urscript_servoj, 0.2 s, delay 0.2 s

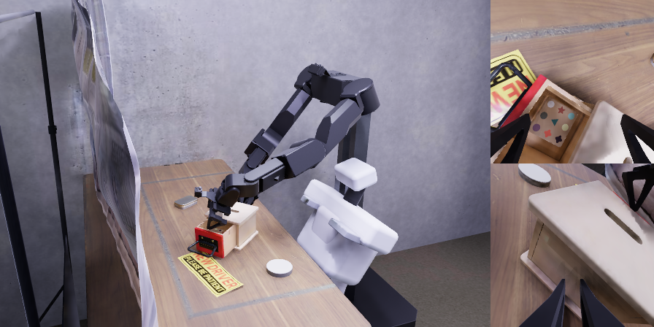R joints -43 -6 61 -48 -1 21 6, 508 213 68, 40 80 -45, 88 -20 44, 15. L joints 63 -21 -17 13 42 -36 -60, 661 313 124, 37 -45 -81, -27 -89 36, 98. Camera 1020 1693 841, -31 -88 -34, -94 34 0
servoj([-0.7482, -0.1055, 1.0679, -0.8457, -0.0210, 0.3611, 0.1035]) # right
rq_move(216) # right
servoj([1.0989, -0.3632, -0.2905, 0.2321, 0.7262, -0.6357, -1.0455]) # left
rq_move(6) # left

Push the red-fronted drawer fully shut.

servoj([-0.7454, -0.1080, 1.0681, -0.8510, -0.0187, 0.3548, 0.1097]) # right
rq_move(215) # right
servoj([1.1010, -0.3719, -0.2909, 0.2173, 0.7247, -0.6489, -1.0516]) # left
rq_move(4) # left
